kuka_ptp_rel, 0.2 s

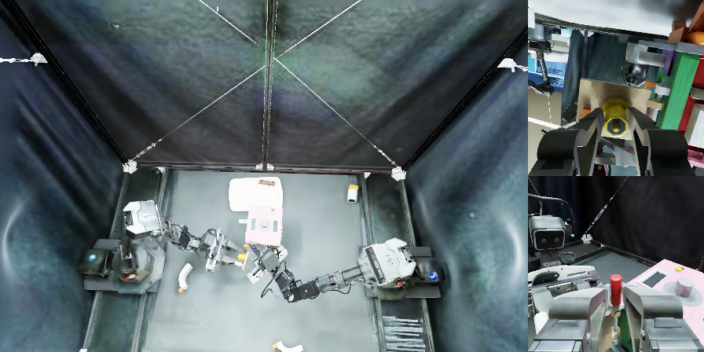R joints 16 20 20 83 -64 -51, 53 43 180, 74 64 -20, 66 -75 2, 11. L joints 21 22 62 35 -87 -11, 21 74 115, -23 -97 1, 96 -23 -15, 21. Camera -212 12 1254, 44 -1 -90, 2 -100 2

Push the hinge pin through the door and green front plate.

R: PTP_REL {A1 -0.10, A2 -0.12, A3 -0.36, A4 0.20, A5 0.24, A6 -0.43}
R: GRIP(0.0)
L: PTP_REL {A1 4.71, A2 0.37, A3 -2.19, A4 9.74, A5 0.80, A6 -1.89}
L: GRIP(0.0)
